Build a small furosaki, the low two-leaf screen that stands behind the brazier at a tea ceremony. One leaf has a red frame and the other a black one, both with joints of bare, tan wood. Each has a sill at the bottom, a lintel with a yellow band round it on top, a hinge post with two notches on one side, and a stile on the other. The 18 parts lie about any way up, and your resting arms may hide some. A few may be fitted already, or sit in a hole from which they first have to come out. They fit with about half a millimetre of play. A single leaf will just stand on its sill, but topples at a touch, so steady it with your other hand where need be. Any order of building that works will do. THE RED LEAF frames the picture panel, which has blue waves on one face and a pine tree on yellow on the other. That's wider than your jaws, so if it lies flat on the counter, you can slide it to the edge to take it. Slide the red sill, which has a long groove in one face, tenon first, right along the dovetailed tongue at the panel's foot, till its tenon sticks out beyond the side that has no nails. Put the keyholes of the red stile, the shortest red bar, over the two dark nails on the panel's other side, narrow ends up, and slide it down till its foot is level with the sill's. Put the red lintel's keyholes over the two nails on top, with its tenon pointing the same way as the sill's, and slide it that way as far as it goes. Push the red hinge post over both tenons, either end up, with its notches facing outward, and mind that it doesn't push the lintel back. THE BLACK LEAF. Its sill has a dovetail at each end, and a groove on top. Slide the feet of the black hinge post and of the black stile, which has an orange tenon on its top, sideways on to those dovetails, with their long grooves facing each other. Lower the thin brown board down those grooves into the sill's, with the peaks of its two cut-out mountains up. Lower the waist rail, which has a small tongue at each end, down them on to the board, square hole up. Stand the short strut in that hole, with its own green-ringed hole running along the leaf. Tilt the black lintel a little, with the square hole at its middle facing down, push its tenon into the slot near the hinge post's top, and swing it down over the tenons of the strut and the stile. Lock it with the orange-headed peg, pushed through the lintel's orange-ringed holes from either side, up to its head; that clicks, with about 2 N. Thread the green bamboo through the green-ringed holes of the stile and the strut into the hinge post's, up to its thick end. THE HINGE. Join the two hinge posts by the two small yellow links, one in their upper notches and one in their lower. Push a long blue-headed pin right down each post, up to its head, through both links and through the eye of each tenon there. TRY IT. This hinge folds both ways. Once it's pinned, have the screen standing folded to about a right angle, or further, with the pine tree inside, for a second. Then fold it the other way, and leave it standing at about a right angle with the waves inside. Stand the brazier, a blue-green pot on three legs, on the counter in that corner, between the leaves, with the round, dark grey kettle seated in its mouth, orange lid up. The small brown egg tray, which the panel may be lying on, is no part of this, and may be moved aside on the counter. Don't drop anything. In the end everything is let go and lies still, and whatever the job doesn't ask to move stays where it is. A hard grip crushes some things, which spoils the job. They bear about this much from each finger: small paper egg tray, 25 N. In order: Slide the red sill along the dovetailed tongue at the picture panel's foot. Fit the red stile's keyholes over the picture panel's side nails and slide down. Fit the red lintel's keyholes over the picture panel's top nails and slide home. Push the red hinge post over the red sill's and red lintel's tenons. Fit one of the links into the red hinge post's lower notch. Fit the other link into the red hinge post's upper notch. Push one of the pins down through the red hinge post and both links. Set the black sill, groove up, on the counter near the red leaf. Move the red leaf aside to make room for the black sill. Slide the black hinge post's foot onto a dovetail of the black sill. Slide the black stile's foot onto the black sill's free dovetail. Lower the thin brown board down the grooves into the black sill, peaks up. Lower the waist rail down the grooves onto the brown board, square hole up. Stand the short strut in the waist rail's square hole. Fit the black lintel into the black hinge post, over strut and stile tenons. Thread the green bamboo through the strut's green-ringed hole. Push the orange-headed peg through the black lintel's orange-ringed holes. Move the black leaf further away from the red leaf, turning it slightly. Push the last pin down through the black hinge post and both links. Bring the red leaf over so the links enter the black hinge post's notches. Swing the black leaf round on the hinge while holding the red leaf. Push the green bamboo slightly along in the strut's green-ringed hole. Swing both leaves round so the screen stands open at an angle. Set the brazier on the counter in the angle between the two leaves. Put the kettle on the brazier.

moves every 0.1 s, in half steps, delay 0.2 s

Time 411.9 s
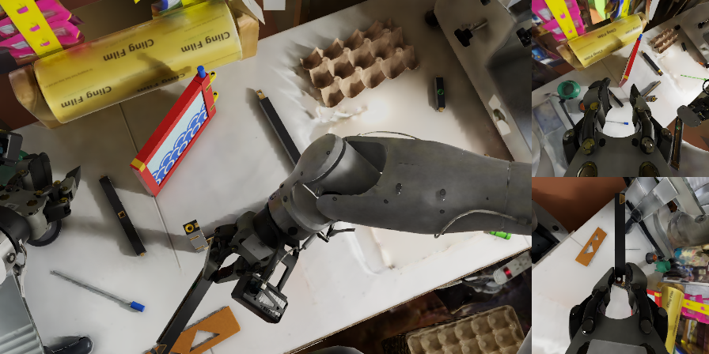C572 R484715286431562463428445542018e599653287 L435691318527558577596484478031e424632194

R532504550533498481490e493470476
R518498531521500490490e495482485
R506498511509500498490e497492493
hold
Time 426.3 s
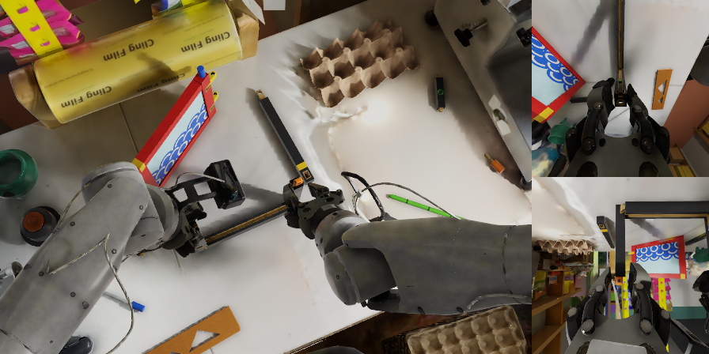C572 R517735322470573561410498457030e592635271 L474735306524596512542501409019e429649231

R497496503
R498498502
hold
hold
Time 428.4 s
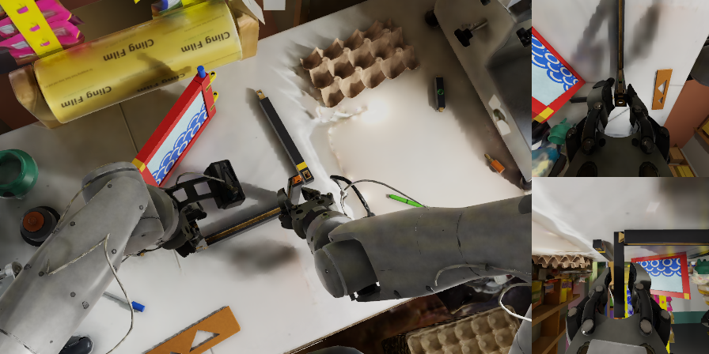C572 R515751325470575559410498456030e584643282 L474735306524596512542501409019e429649231

R501516504
R503514503
R502514502
R502510502
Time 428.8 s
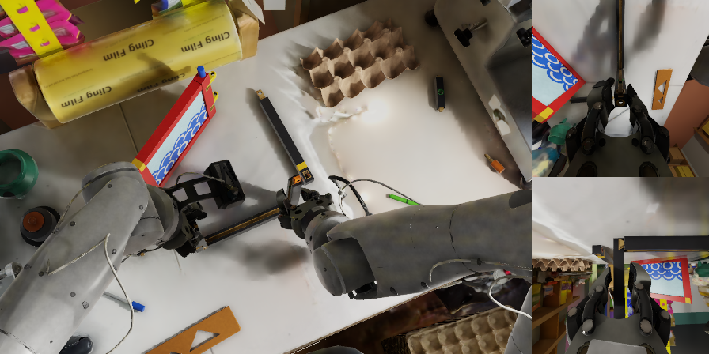C572 R515754326469575558410497456030e582645284 L474735306524596512542501409019e429649231

R502506502
R504502501
hold
hold
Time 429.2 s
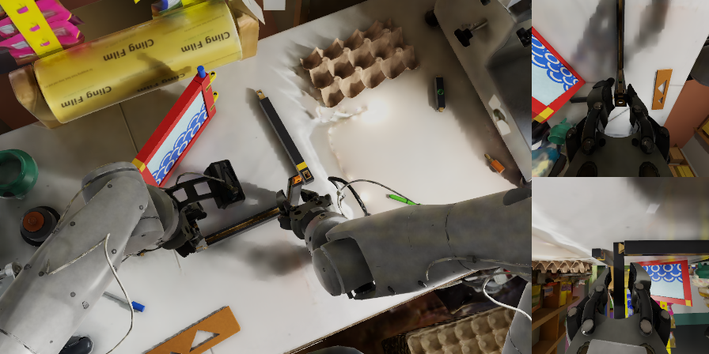C572 R515756326470575558410497456030e582646285 L474735306524596512542501409019e429649231

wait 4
R500500502498500500476
R500500502498500500476
R500500502500500500486
R500500500500500500488
R500500500500500500488
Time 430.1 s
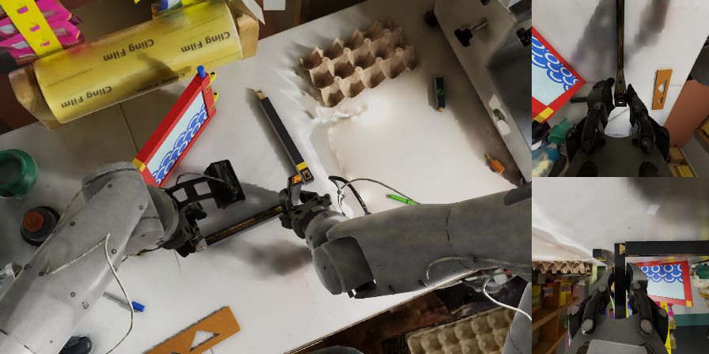C572 R515756326470576558410497456019e582646285 L474735306524596512542501409019e429649231

R500500500500500498488
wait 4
R501500496
R503500495502502500490
R504500493
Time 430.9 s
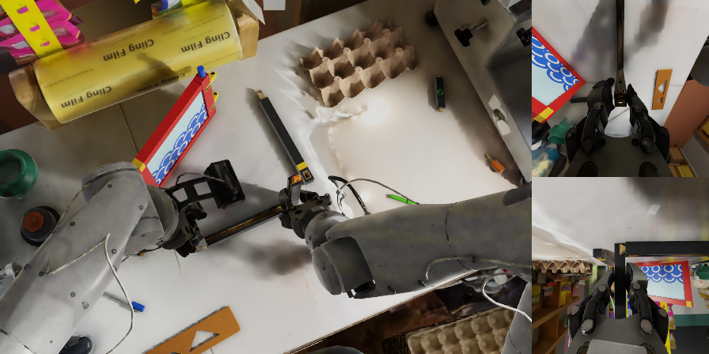C572 R516756326470576558410498456019e581646285 L474735306524596512542501409019e429649231

R504502491
R503502495
hold
hold
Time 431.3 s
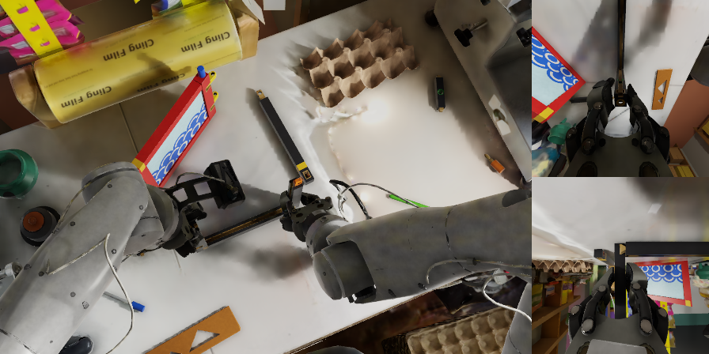C572 R516756325470575559410498457019e581646285 L474735306524596512542501409019e429649231

hold
R502500498502502502490
R503500495502504502490
R504504491
R504502493500504500490
R501500496
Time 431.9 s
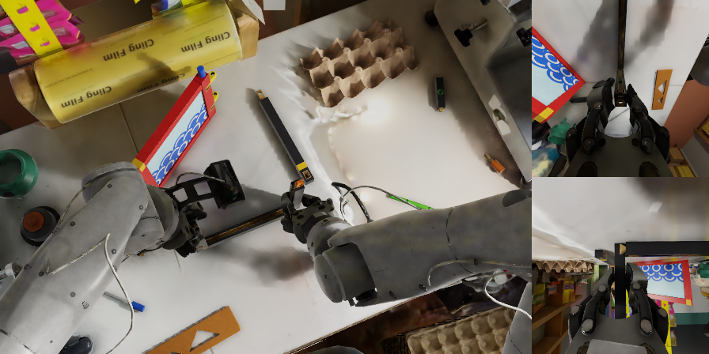C572 R516756324471575560409498458019e582646285 L474735306524596512542501409019e429649231

hold
hold
hold
R500502500500502500490
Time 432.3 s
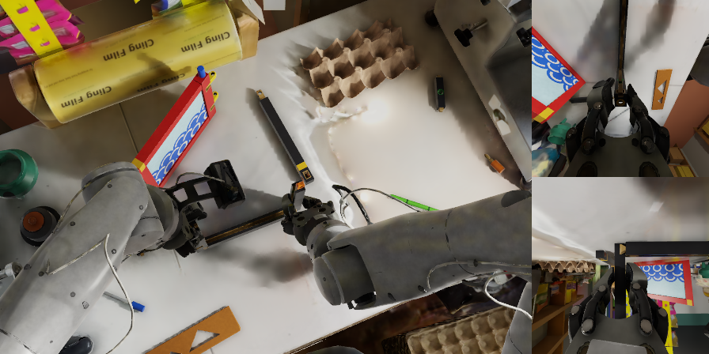C572 R517756324472575560408498460019e582646285 L474735306524596512542501409019e429649231

R500504500500506500490
hold
hold
R501502496
R503502495
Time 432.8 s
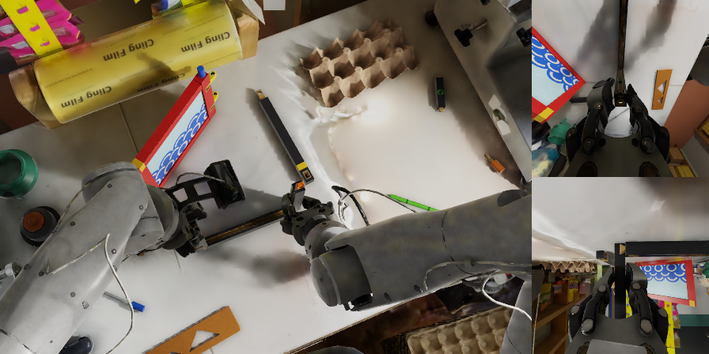C572 R517756324473574561408498462019e581647286 L474735306524596512542501409019e429649231

R504502493
R504502491
R504502493
R501502494
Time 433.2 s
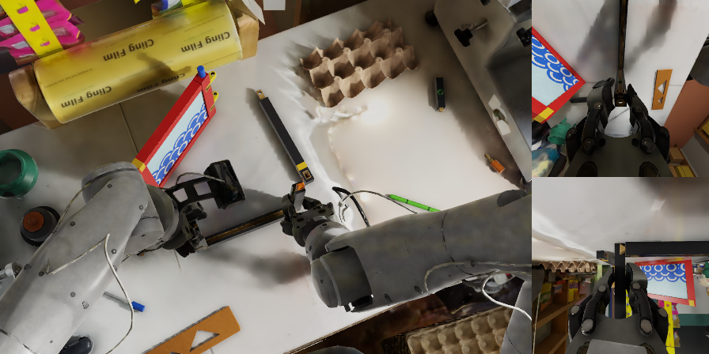C572 R517756323473574561408498462019e581647286 L474735306524596512542501409019e429649231

R501502496
R503502497
hold
hold
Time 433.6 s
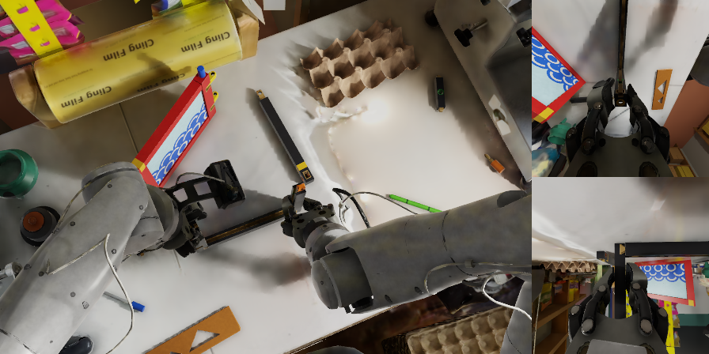C572 R517756323473574561407498462019e581647286 L474735306524596512542501409019e429649231

hold
hold
L500500500500502502490
L500500500500506502490
L500500500500508500490
L500502502500508500490
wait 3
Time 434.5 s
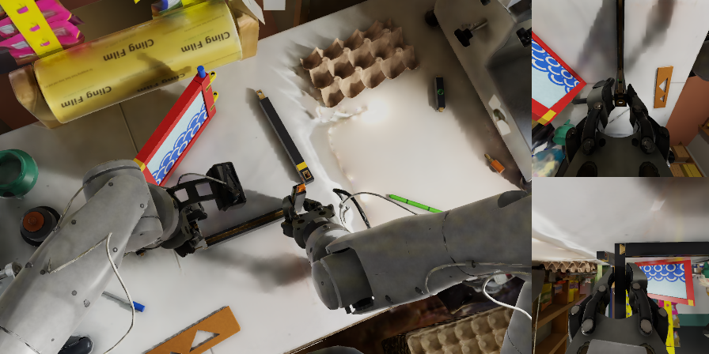C572 R517756323473574561407498462019e581647286 L474735306524597510537501407019e429649232

hold
R500500500500500500514
R500500500500500500514
R500500500500500500511
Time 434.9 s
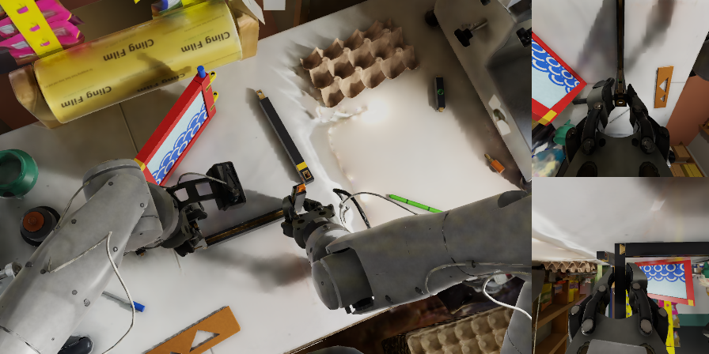C572 R517756322473574561407498462020e581647286 L474735306524597510537501407019e429649232

R497496505
R497496505
R497496505
R497498503
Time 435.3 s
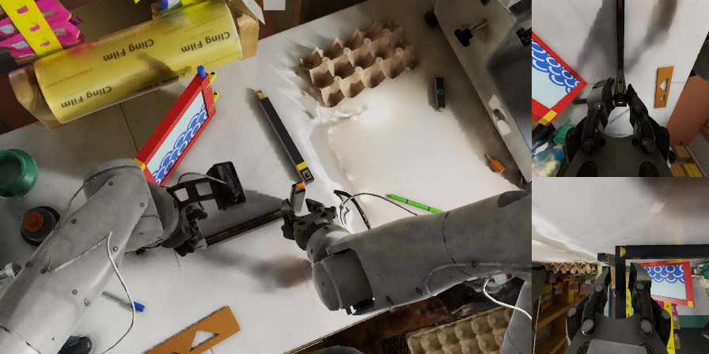C572 R518757322473575560407498462031e581647286 L474735306524597510537501407019e429649232

hold
hold
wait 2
L500500498500500500514
L500500498500500500514
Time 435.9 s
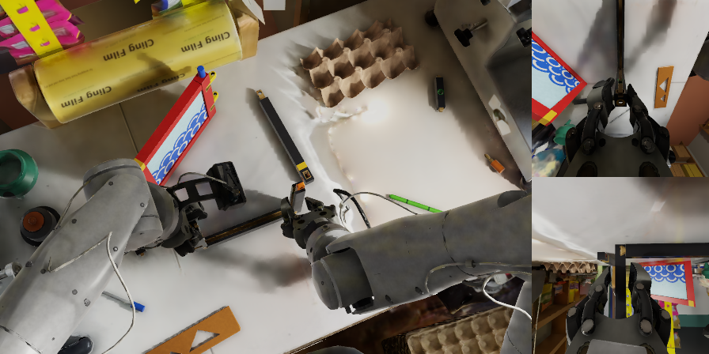C572 R517757322473575561407498462031e581647286 L474735306524597510537501407019e429649232

L502500498500500498511
hold
hold
hold
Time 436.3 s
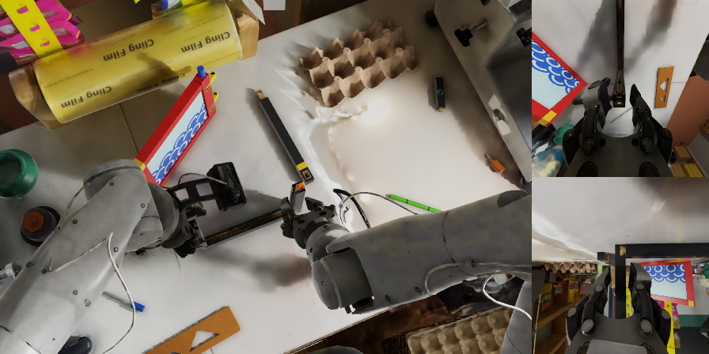C572 R517757322473575561407498462031e581646285 L474736306524597510537501407032e429649232

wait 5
R505484489
R509470477
R513462470
R513460468
R508474481
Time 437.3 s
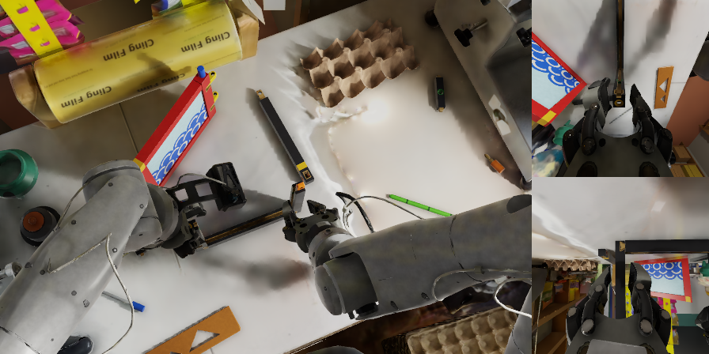C572 R518753320473575561407498462031e583644283 L474736306524596510537501407032e429649232

R501488494
hold
hold
hold
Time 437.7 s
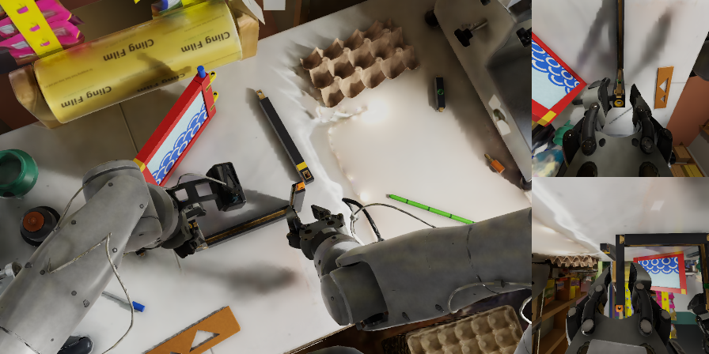C572 R519749317473574561408498462031e586641280 L474736306524596510537501407032e429649232

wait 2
L496488499
L494476499
L492470498
L494478501
L492478500500500502539
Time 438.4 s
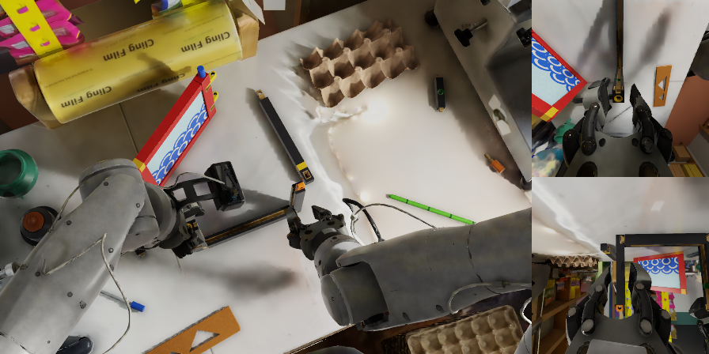C572 R520749316473575561407498462031e586641280 L474733305524596510537501407032e429648231

L492474498500500502539
L492470500500500500526e490500492
L492478498500500500507e485506493
L498492500
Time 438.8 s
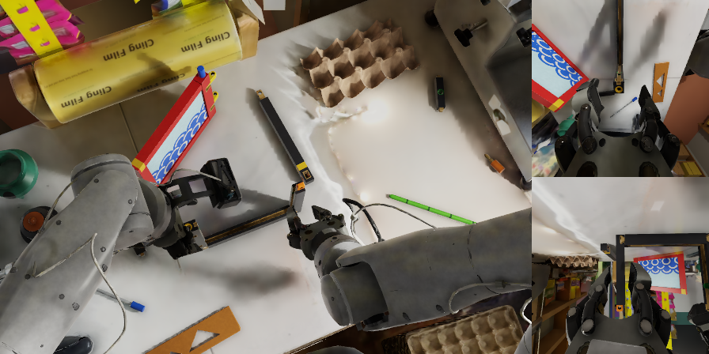C572 R520749316473575561407498462031e586641280 L472728305523597510537501407066e429646229

hold
hold
hold
L508484483e505486489
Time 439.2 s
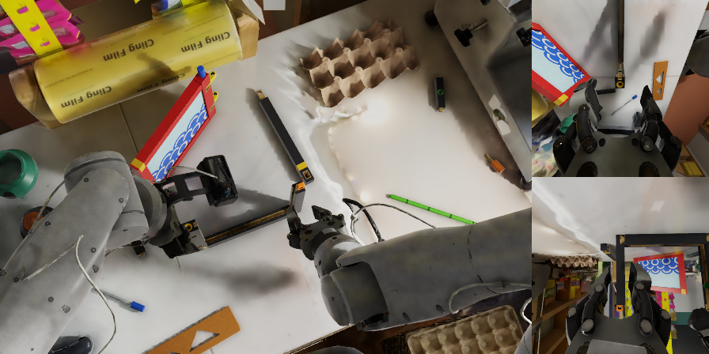C572 R520749316473575561407498462031e586641280 L472725305524597511537501407070e428646228

L526444448496498507500e518452463
L535414417495496513500e530428439
L528428426495498511500e527438444
L510468465499500506500e514470472
L497494493
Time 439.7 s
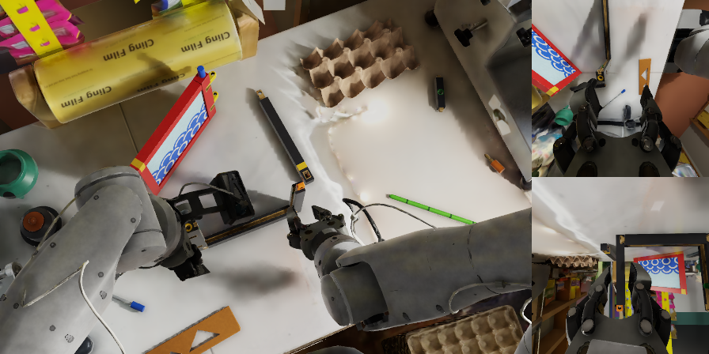C572 R520749316473575561407498462031e586641280 L477715293520598507539499408070e430639222

hold
hold
hold
L495516493497498503500e503500503
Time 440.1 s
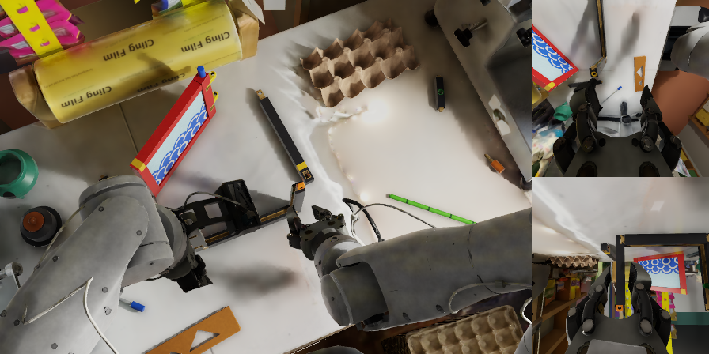C572 R520749316473575561407498462031e586641280 L478712291518598507539499408070e432636218

L487558475491494512500e504502509
L473608445486490526500e507506516
L459644415481488533500e509510523
L448652392480490535500e510512527
L440640380482492535500e509512526
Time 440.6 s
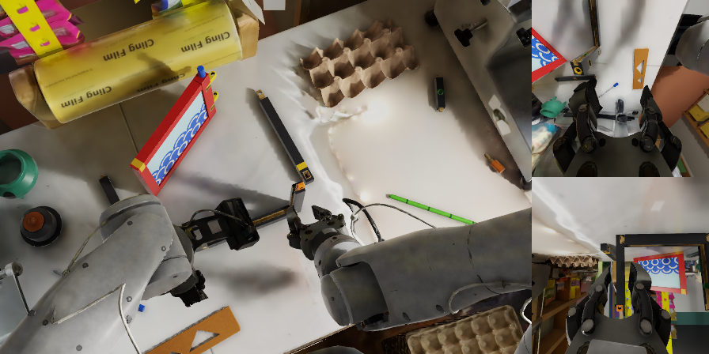C572 R520749316473575561407498462031e586641280 L474727284505600502545500411070e433636220

L444616381485496531500e509512524
L454584400489500524500e507512522
L471550434493502515500e505508513
L490520471497502505500e503504507
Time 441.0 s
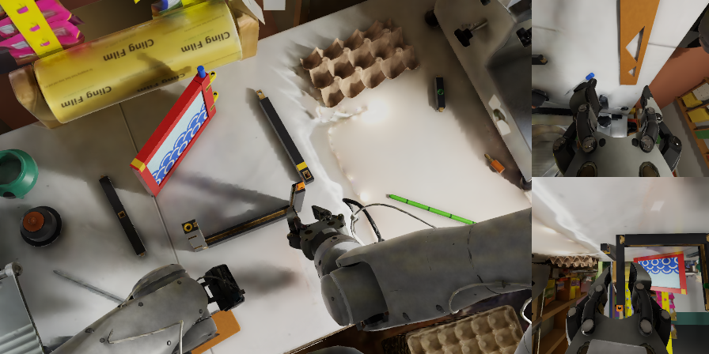C572 R520749316473575561407498462031e586641280 L462753262481598492550503413070e435638225

L500504492
hold
hold
hold
